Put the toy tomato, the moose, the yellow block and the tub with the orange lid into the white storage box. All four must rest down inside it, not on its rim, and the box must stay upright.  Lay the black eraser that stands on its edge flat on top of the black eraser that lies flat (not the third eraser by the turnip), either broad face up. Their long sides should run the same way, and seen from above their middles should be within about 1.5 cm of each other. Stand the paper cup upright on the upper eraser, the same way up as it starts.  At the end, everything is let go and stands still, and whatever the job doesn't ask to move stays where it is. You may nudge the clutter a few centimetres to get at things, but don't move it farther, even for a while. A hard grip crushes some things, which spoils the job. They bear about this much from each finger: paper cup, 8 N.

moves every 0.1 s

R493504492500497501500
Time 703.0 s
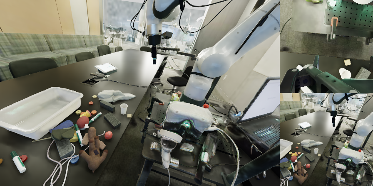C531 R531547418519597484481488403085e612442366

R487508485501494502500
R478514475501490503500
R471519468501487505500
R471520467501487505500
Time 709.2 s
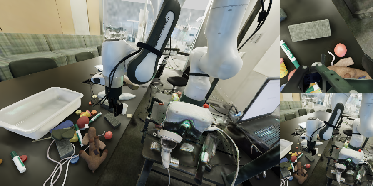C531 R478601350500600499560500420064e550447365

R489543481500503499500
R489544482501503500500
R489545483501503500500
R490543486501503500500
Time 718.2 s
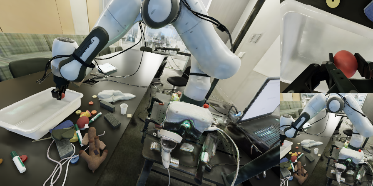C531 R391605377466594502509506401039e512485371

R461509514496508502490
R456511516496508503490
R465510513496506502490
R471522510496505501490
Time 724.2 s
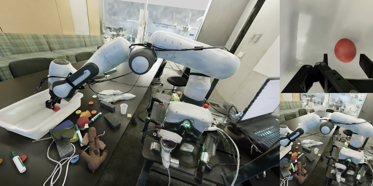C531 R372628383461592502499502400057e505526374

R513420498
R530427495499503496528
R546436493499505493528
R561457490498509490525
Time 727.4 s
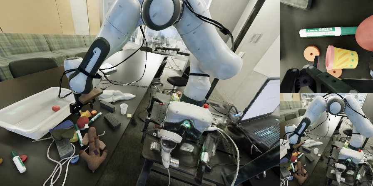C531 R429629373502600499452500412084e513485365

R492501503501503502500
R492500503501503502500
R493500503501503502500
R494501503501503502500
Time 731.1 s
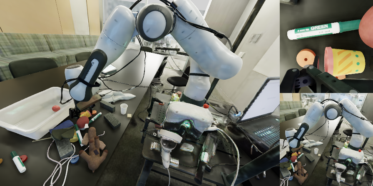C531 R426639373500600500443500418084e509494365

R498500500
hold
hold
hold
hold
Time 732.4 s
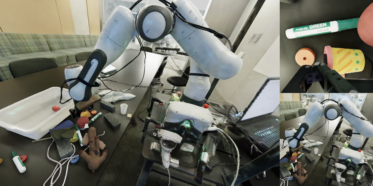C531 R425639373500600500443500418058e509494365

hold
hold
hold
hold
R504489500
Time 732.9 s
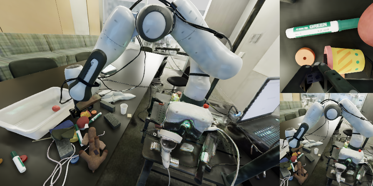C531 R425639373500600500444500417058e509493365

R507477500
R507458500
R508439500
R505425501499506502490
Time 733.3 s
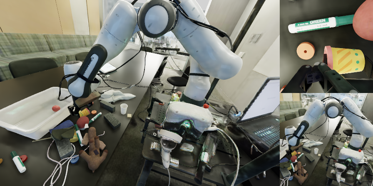C531 R423632374497600500444498417058e511489365

R506419501498512503490
R505424501497518505490
R504431501496522507490
R497445504495524508490
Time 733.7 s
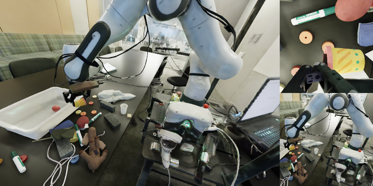C531 R419612375489599497432491427058e517477366

R489455508495525509490
R479469513496524509490
R471479516496523509490
R471486514497519508490
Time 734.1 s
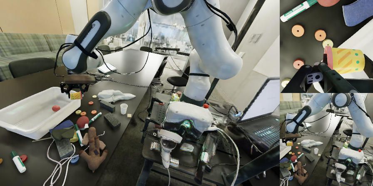C531 R412603379479598496419481444058e519473367

R464492515497518508490
R458497516496519508490
R458501516496517508490
R454503517497518508490
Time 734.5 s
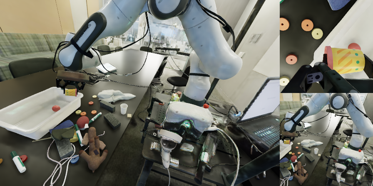C531 R403601384471596497413472459058e517477368

R451504518497519509490
R454503515497517508490
R452503516496518509490
R450502517496518509490
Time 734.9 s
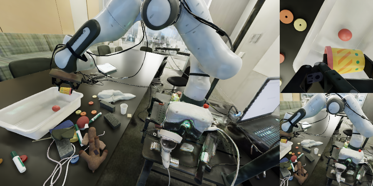C531 R393602388464593500410465472058e513484368

R454502516496517508490
R453507516496519510490
R452513516495521511490
R463512510496516509490
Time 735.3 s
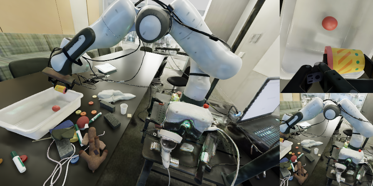C531 R380604394455589504411456492058e509495369

R469523507498510506490
R474531505499506503490
R475534505499504502490
R479540504499503502490
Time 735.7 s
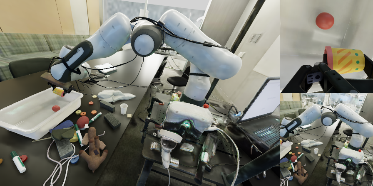C531 R375613396453588506412453497058e506507370

R484543502499502501490
R487541500
R489529498
R489523498
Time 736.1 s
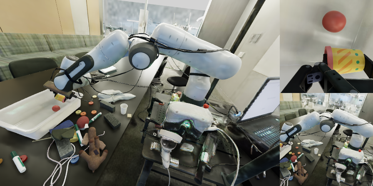C531 R373625397453588506412453497058e505519372

R490517498
R491515498
R493514498
R495513498
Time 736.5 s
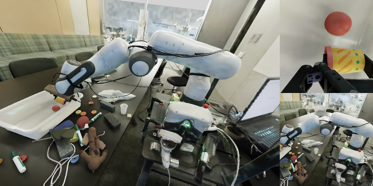C531 R372631397452587506412452497058e505528373

R496510499
R496509499
R496508499
R497508499
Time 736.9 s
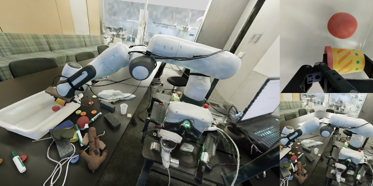C531 R371634397451587506413451497058e506532374

R497506500
R499506499
R501506499
R502506499500502498518
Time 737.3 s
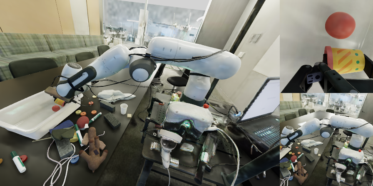C531 R370635397450587506413451497058e506534374

R502506499500502498518
R502506499500502498518
R502505499500501498512
R501502499
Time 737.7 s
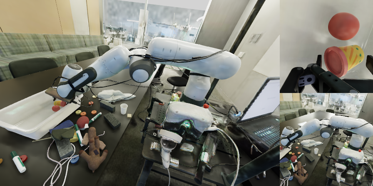C531 R371636397451587506413451498076e506535374

hold
hold
hold
hold
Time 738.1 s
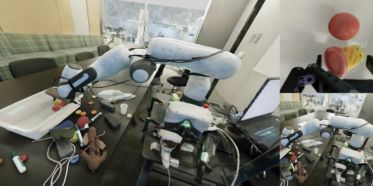C531 R371636397451587506413451498076e506535374

hold
hold
hold
hold
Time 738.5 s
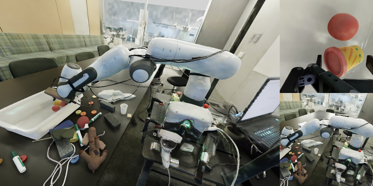C531 R371636396452588506412452498076e507535374

hold
hold
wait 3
R500487500
R501474500
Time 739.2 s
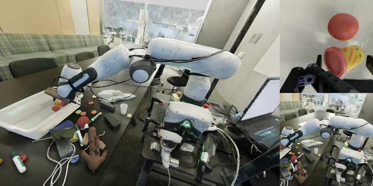C531 R370635396452587506412452499076e506534375

R502452500
R505434500
R512423495
R520419490
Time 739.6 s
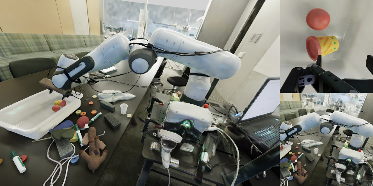C531 R367619398450586507414450499076e505522373

R534436479500498495500
R547454472500496493500
R555470468500495491500
R560485466501494490500
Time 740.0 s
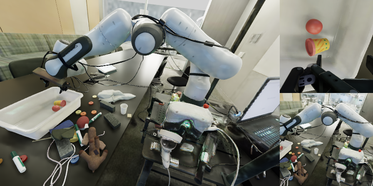C531 R371605392452588505412452498076e506504369

R562492466501494491500
R562496467501494491500
R550495477502495494500
R548494478502495495500
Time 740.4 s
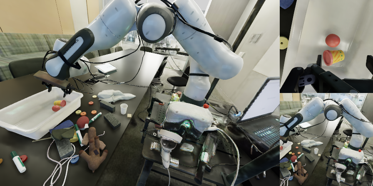C531 R383605382460592503409460494076e510493364

R548493477502495495500
R551494473502494494500
R542492479502495496500
R543491477502495496500
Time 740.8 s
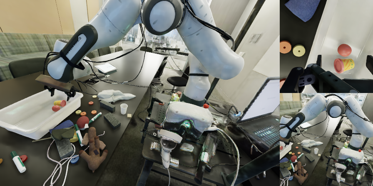C531 R394606374466594502407466490076e513486359

R545492476502494496500
R549493473502494495500
R541492479501495497500
R543491478501495497500
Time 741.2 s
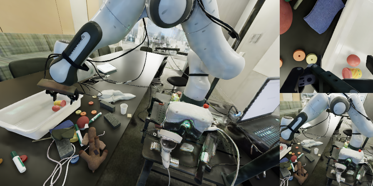C531 R403607366470596501405471485076e516480356

R544491478501495496500
R548492474501495495500
R540491480501496497500
R542491478501496496500
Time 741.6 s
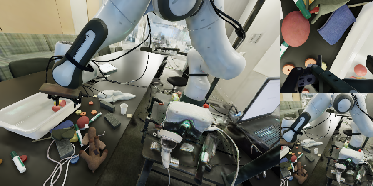C531 R411607358475597500405475481076e520476353

R545491477501496496500
R549492473501496495500
R541492479501497496500
R542491478501497496500
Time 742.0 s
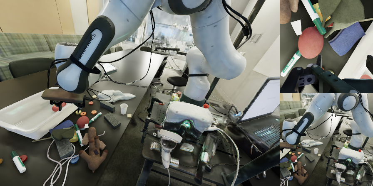C531 R419608352478598500405479477076e523473350

R544491477500496495500
R549492474500496494500
R541491480500497495500
R542491479500497495500
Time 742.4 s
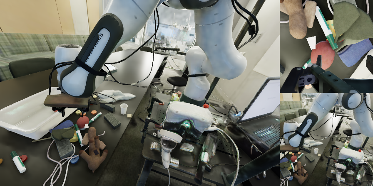C531 R429609343483599500405484473076e527469346

R544491477500496495500
R548492474500496494500
R540491480500497495500
R541491479500497496500
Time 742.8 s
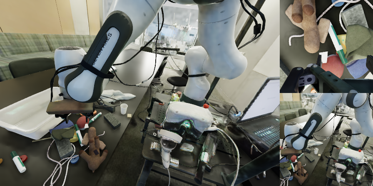C531 R438609336488599500406489469076e530467344

R543491478500497496500
R548492475500497495500
R540491480500498496500
R541493479500497496500
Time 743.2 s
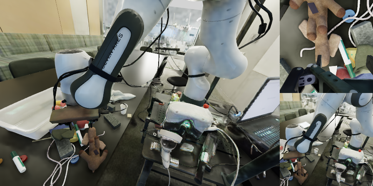C531 R447610328493600501406493466076e534465341

R542494478500496495500
R544496477500495493500
R537495481499496495500
R529502486499497496500
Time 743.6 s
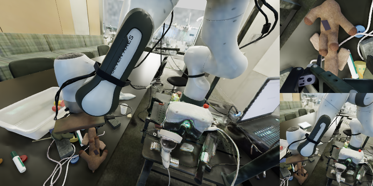C531 R455611321498600501407499462076e536464339

R523508493499498498500
R519511496
R515514497
R511512497
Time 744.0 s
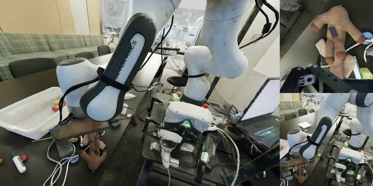C531 R460615320501600502408502461076e536465338

R507512498
R505510498
R503509498
R502509498
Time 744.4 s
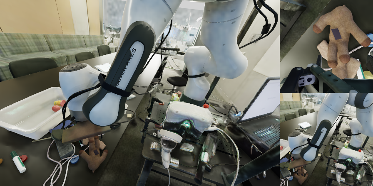C531 R461618320501600503408502460076e535466337

R502509497
R501508497
R500506497
R500503496
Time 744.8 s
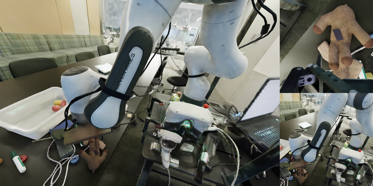C531 R461620321501600503408502460076e534467337

R499501496
R500500496
R500499496
R500499496
R500499496
R500499496
R500500497
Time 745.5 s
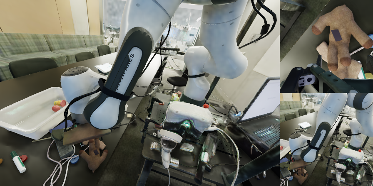C531 R461620320500600502408501461076e533468337

R501500498
R502500500
R503500501
R503500501
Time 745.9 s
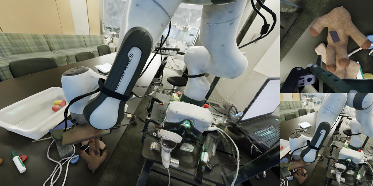C531 R460620319500600501408500462076e533468337

R503500501
R503500501
R503499501
R503499501
R503499501
R503499501
R503499501
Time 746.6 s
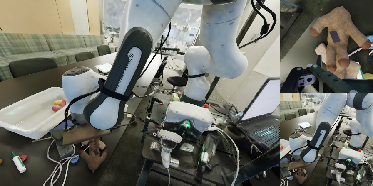C531 R461621319500600501408500462076e533468337

R503499501
R503499501
R502498501
R501498500
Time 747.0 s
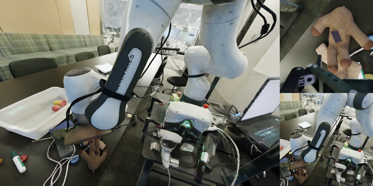C531 R461621320499600501408500461076e533468337

R501497500
R501497500
R500507500
R499516501500501499500
R497525501
R495532502500502499500
R493534500
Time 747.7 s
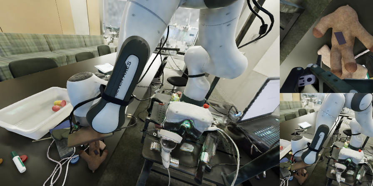C531 R462626321500600500407500462076e531471336

R492534499
R492532498
R492530497
R492522496
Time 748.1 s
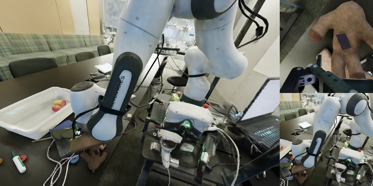C531 R462634321501600500407501463076e527476335

R492516496
R493509497
R493505497
R494503497500500500460
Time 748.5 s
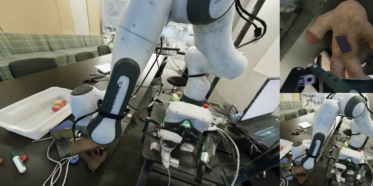C531 R462637321500600501407501463074e525479335

R495503498500500500460
R495503498500500500460
R496503498500500500460
R496503498500500500460
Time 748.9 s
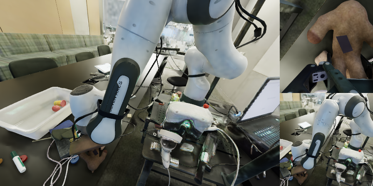C531 R461637321500600500407500463046e525479335

R496503498500500500460
R496503498500500500460
R496503498500500500460
R496503498500500500460
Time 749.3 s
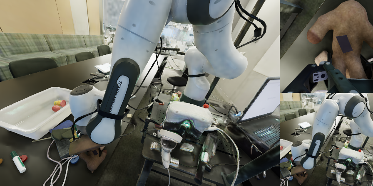C531 R461637320500600500407500463045e525479335

R497504499
R499504500
R500503500
R500503500
R503491502
R506479503
R506459503
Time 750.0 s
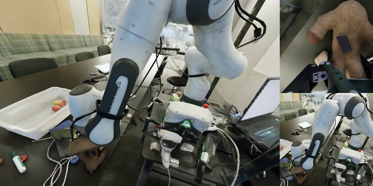C531 R460636320499600500407499463045e526478335

R507439503
R504421506502494501490
R503410507504488503490
R508429508504490502490
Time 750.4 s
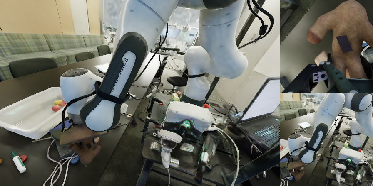C531 R455619319495600501410496458045e532469337

R506433510505487503490
R501435514507483504490
R491444519508481505490
R483451521507481506490
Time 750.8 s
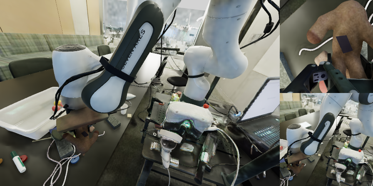C531 R450603321488599504418492443045e540460340

R481461522506483505490
R476474525506484504490
R470482525506485504490
R463488525506485505490
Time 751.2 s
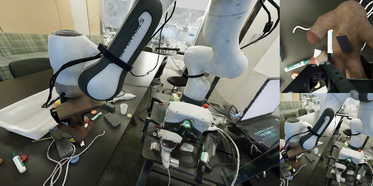C531 R442596327482598506428491431045e540459343

R470492520505489504490
R466497519505489505490
R463500518505488505490
R457501519505486506490
